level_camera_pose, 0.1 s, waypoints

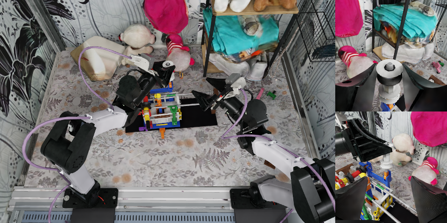R 95 688 481, -69 -22 69, 71 1 71, 71. L -23 699 585, 61 -19 77, 76 -13 -63, 40. Camera 963, -3 87 49, 100 3 0
R524672370431478569571501571071 L494675396561481577576487437040

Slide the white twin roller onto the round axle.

R524672370431477569571502571071 L495680397561485578577486437038
